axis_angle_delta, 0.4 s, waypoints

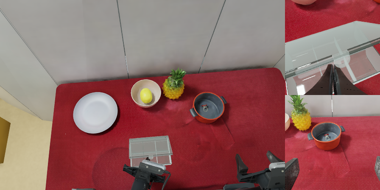R 122 -316 266, 89 0 -46, 0 -100 0, 100. L 171 38 96, 77 -27 -58, -35 -94 -2, 0. Camera 7 54 1024, 45 -2 -89, -9 -100 -2

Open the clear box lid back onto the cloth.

right position: 0.0 0.0 0.0
left position: -0.2 0.1 0.0; rotation: 0.17 0.09 -0.98 1.0
